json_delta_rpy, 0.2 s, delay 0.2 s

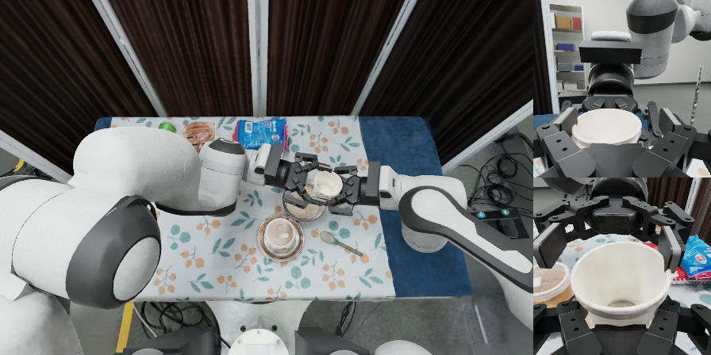R 473 -195 118, 19 89 -42, 98 -21 0, 59. L 461 -198 173, -25 -97 -1, -97 25 1, 85. Camera 185 -35 882, 39 -1 -92, 1 -100 2

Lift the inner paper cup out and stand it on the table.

{"right": {"position": {"x": -0.3, "y": 0.3, "z": 0.0}, "grip": 0.69}, "left": {"position": {"x": -0.8, "y": -3.8, "z": -0.4}}}
